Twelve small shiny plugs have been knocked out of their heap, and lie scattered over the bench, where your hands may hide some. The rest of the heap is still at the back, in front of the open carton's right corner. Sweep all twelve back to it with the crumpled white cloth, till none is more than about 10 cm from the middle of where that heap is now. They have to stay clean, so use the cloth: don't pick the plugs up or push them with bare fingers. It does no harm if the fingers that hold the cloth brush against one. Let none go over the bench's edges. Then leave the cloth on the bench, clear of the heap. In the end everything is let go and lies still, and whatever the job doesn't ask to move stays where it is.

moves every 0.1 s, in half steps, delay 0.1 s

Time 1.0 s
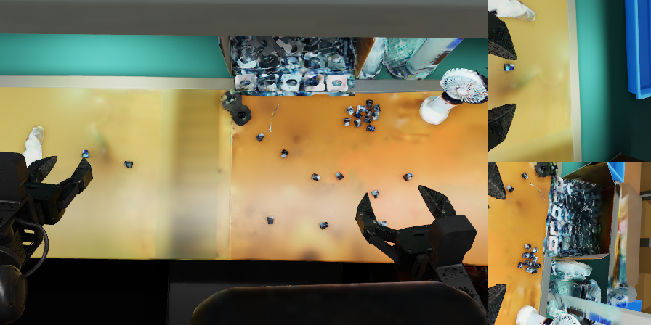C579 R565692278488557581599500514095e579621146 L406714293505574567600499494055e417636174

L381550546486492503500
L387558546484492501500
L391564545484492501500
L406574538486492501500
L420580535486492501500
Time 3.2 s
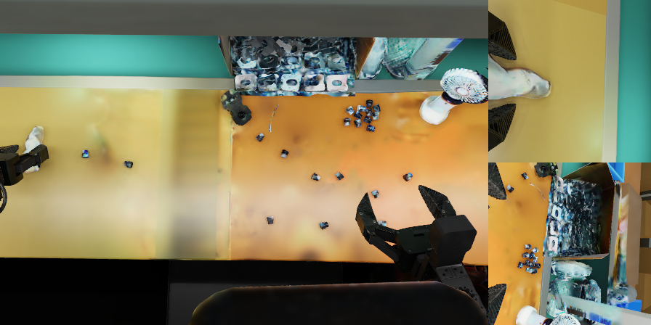C579 R565692278488557581599500514095e579621146 L373746305498586552600500503055e408641210

L500510500
L500514500
L502512500
L502510500
L500510500
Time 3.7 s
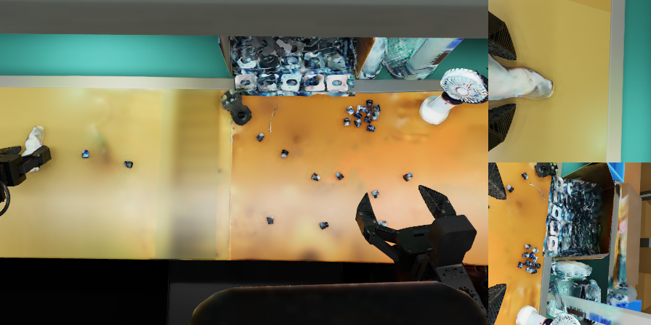C579 R565692278488557581599500514095e579621146 L373748305499585552600500503055e409642212

L500500500
L500500500500500500500
hold
hold
L500498496500500500460
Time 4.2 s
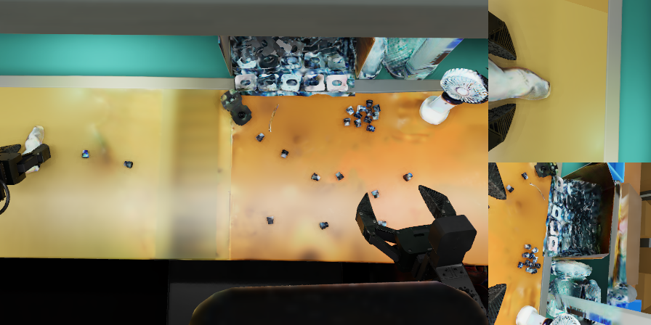C579 R565692278488557581599500514095e579621146 L373748306499585553600500503055e409642213

L500494494500500500460
L497498492498500500460
L497504490498500500470
L498504494498500500470
L498504494498500500470
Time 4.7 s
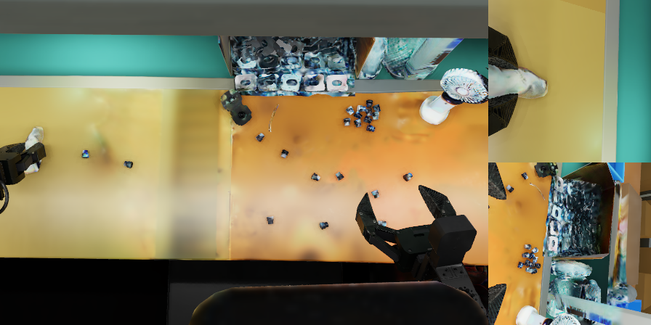C579 R565692278488557581599500514095e579621146 L373747306499585553600500502030e410642211

L498504494
L500504494
L500504494
L500504494
L500502494
L507496491498490500490
L517490491498482500490
L540490499502472498490
L552492505504462498490
L565494510504470498490
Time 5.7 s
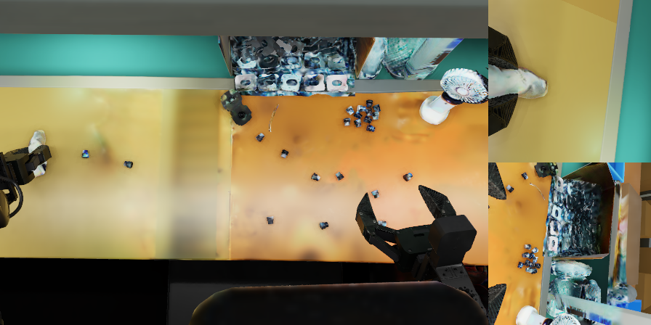C579 R565692278488557581599500514095e579621146 L378747303487586549597501523030e415646207

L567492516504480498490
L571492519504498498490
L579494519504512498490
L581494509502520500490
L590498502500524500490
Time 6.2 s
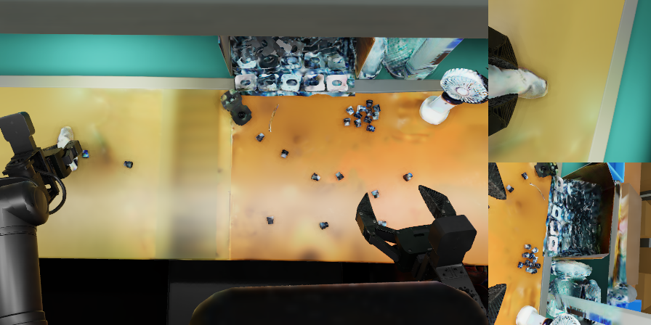C579 R565692278488557581599500514095e579621146 L397746306488585551597500523030e425651203

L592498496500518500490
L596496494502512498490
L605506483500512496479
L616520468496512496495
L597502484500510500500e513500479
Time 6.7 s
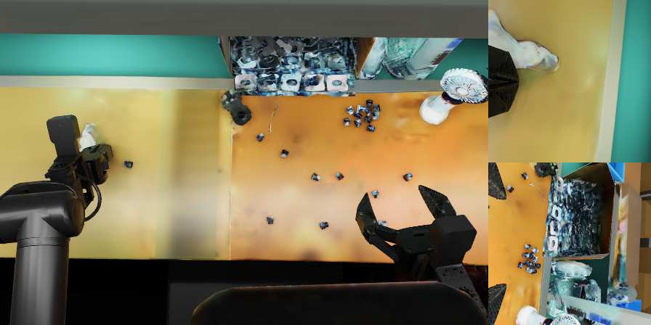C579 R565692278488557581599500514095e579621146 L420747303494585551599501511000e429652198

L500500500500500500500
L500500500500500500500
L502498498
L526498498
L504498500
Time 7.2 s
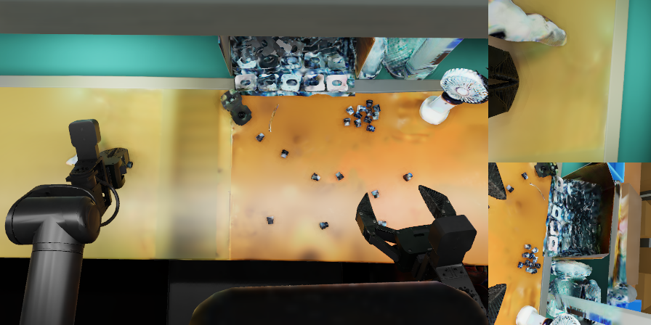C579 R565692278488557581599500514095e579621146 L425747302494586551600501509000e430652196

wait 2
L498476502500500498540
L496454502500498498540
L467436516504498502540
L449436519504498500528
L427466523502498500517
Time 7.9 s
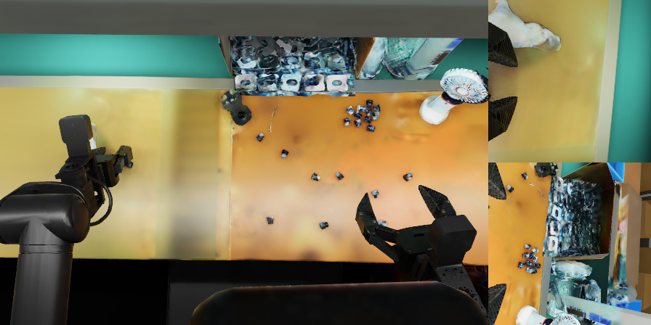C579 R565692278488557581599500514095e579621146 L421737303495586551599499510046e427651196

L417496525502498500508
L437520520
L459532517
L485522509
L492502507
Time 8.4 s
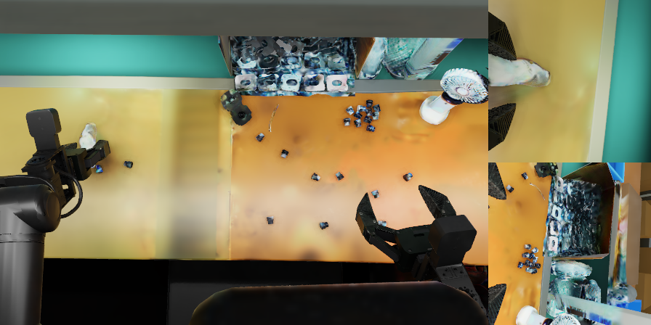C579 R565692278488557581599500514095e579621146 L409742305495586550599499511054e422649200

L497494510
L497494508
L497494508
L497494508
L498494506
L498496504
hold
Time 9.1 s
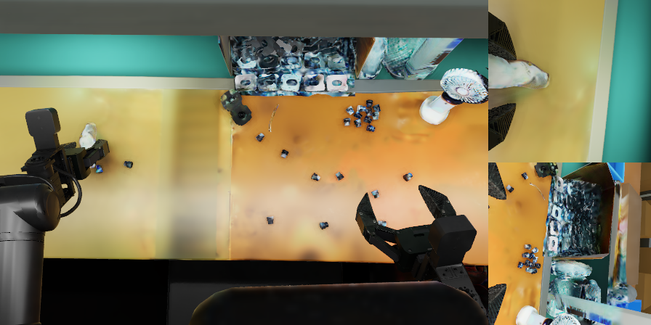C579 R565692278488557581599500514095e579621146 L408741306495586551599499511054e422649200

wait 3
L494502502
L488504503
L486506503
L488506503500502500500
L494510500
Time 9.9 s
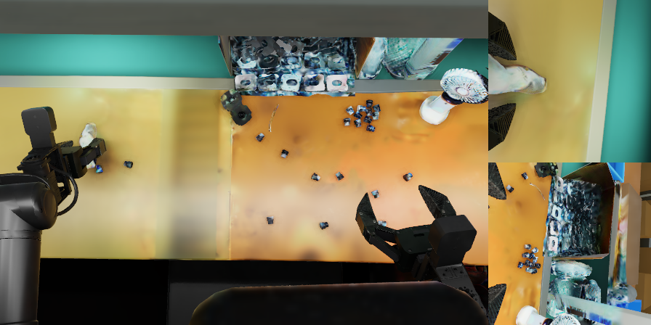C579 R565692278488557581599500514095e579621146 L406742308495585552599499511054e421649201

L498514498
L504516498
L504516500
L504518498
L506514498
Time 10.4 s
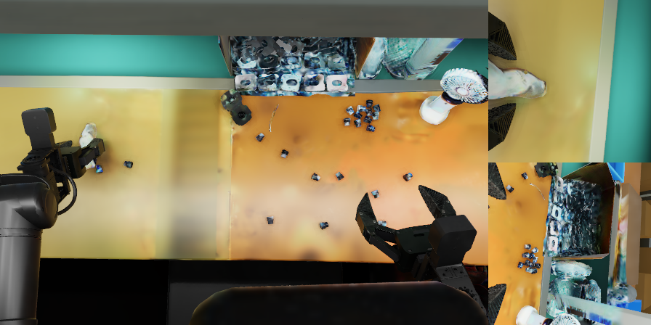C579 R565692278488557581599500514095e579621146 L405745308495585552599500510054e420649203

L506512498
L506514500
L506512498
L506512498
L504512498
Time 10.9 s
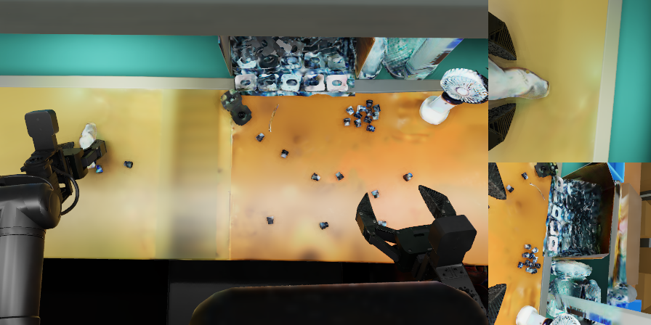C579 R565692278488557581599500514095e579621146 L405747308495585552599500510054e421649204

L506514498
L506516498
L506516498
L500500500
L500500500500500500500
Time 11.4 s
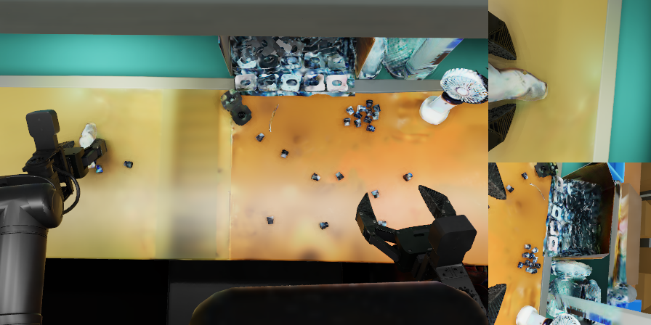C579 R565692278488557581599500514095e579621146 L405748309495585552599500510055e421649204

hold
L502504498
L504500494500500500460
L503496492500500500460
L501498492498500500460
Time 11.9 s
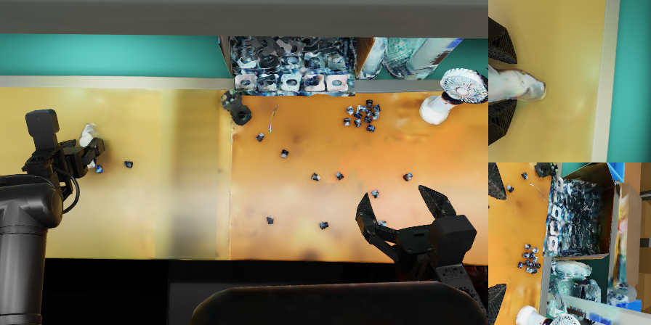C579 R565692278488557581599500514095e579621146 L404747309495584554600500510031e421649204

L501504492498500498470
L502504496498500498470
L502504496498500500470
L502504496
L502504494
L502504496
L502504496
L487496489500496500490
L473490482500492500490
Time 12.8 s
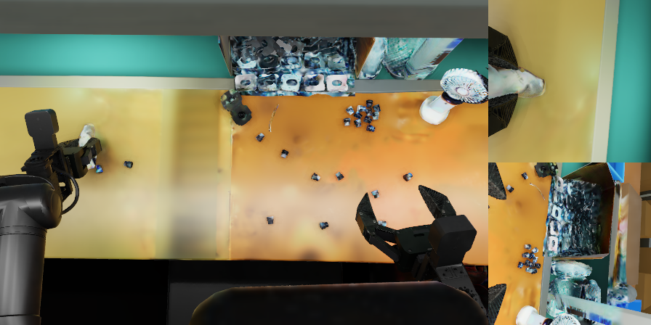C579 R565692278488557581599500514095e579621146 L404747308494585553599500511031e422649203

L462492464498476500490
L459496453498464500490
L478502443500458498490
L488500441500454498490
L513502457500464496490
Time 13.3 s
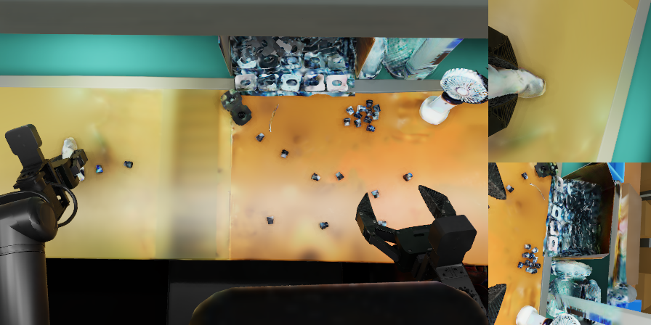C579 R565692278488557581599500514095e579621146 L396746296478585547591501541031e429651197

L523500476502476498490
L548498499502484498490e521504489
L569498511500488498490e516502495
L580500523500500500490
L586498532502506500490
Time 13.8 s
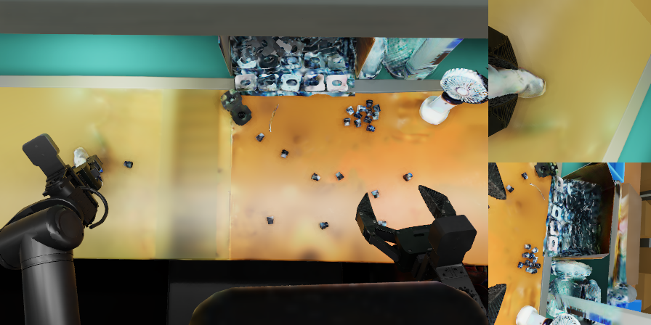C579 R565692278488557581599500514095e579621146 L408747295472586543585500553031e437653194

L587496536502520500490
L591496536502534498490e458492509
L586496526502540500490e442488506
L585500516500542502490
L595502506500534500490
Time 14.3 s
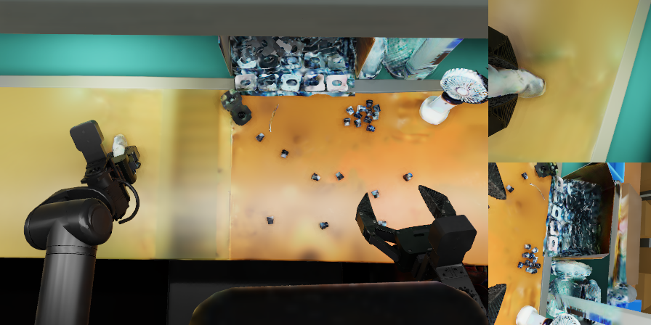C579 R565692278488557581599500514095e579621146 L431746302486585550596500528031e434653196

L592498504500528500490
L594496498500520500490e498500504
L592496494502512500490e506502502
L594498490
L595498488500500498490
